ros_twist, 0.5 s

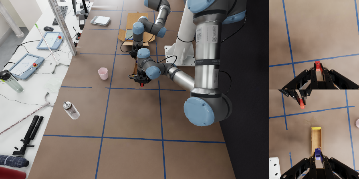R 382 173 103, 0 0 -100, 99 -10 0, 22. L 342 403 79, 0 0 -100, 99 -15 0, 20. Camera 372 1111 1020, 2 -57 -82, -100 -3 -1

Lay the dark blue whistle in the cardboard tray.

right_twist: {linear: {x: 0.000, y: 0.000, z: -0.020}, angular: {x: 0.00, y: 0.00, z: 0.00}}
right_gripper: {position: 0.000}
left_twist: {linear: {x: 0.000, y: 0.000, z: 0.000}, angular: {x: 0.00, y: 0.00, z: 0.00}}
left_gripper: {position: 0.000}
